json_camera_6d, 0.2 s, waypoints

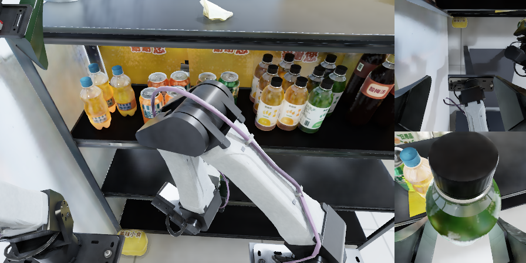R 42 168 711, 34 -39 86, 94 23 -26, 61. L -291 -116 373, 2 30 95, 100 3 -4, 87. Camera 790, 0 -71 -71
{"right": {"position": [0.042, 0.168, 0.711], "rotation": [0.096, -0.894, -0.438, 0.936, 0.230, -0.265], "gripper": 0.061}, "left": {"position": [-0.291, -0.116, 0.373], "rotation": [0.040, -0.954, 0.297, 0.999, 0.031, -0.035], "gripper": 0.087}}

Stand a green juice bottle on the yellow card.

{"right": {"position": [0.044, 0.179, 0.731], "rotation": [0.079, -0.849, -0.523, 0.917, 0.268, -0.295], "gripper": 0.020}, "left": {"position": [-0.291, -0.116, 0.373], "rotation": [0.040, -0.954, 0.297, 0.999, 0.031, -0.036], "gripper": 0.087}}
